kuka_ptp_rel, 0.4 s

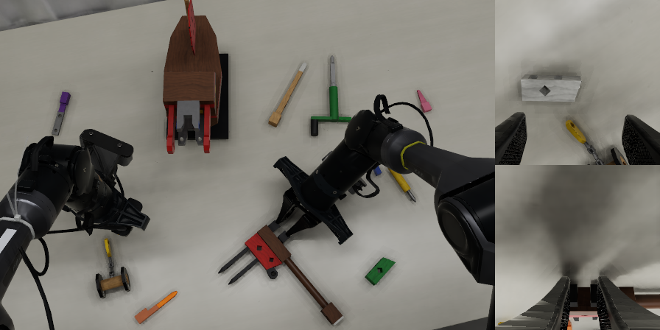R joints 17 124 -66 46 59 44, 274 -77 17, -32 55 -77, -86 -51 0, 19. L joints -15 105 -64 -3 54 18, 316 203 73, 0 -3 -100, -52 -85 3, 70. Camera 76 18 904, 33 -4 -94, -13 -99 0

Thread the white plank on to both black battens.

R: GRIP(18.0)
L: PTP_REL {A1 0.83, A2 1.51, A3 -0.41, A4 0.85, A5 -0.40, A6 0.28}
L: GRIP(69.5)
